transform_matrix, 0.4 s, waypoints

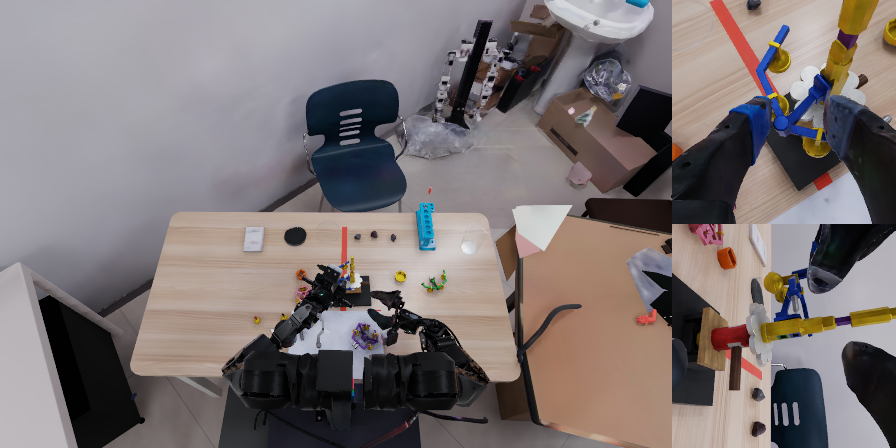R 282 -70 128, 49 86 -10, 26 -3 97, 80. L 348 24 156, 75 -40 -53, -50 -87 -5, 29. Camera -139 9 1249, 53 2 -85, 1 -100 -2
right matrix: -0.831 0.259 0.493 0.282 0.502 -0.034 0.864 -0.070 0.241 0.965 -0.102 0.128; gripper: 0.080
left matrix: 0.433 -0.498 0.751 0.348 -0.302 -0.865 -0.400 0.024 0.849 -0.053 -0.525 0.156; gripper: 0.029

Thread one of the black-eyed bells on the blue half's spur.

right matrix: -0.756 0.316 0.573 0.276 0.563 -0.131 0.816 -0.079 0.333 0.940 -0.079 0.123; gripper: 0.044
left matrix: 0.430 -0.499 0.752 0.331 -0.302 -0.865 -0.401 0.035 0.851 -0.054 -0.523 0.170; gripper: 0.033
